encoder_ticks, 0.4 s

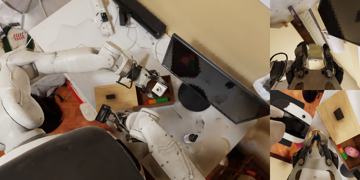R joints -16 -80 -7 -96 -28 -29 54, 217 143 119, -25 44 -86, 87 49 -1, 7. L joints 71 -40 -61 -103 -97 35 -16, 424 115 234, 40 -88 -27, 84 23 49, 48. Camera 200 -2 1041, 17 22 -96, 79 -61 0
1869,1138,1966,952,1728,1721,2667,7,2861,1597,1352,874,944,2450,1868,48

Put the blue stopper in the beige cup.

1854,1134,1955,972,1702,1713,2645,0,2861,1597,1352,874,944,2450,1868,5
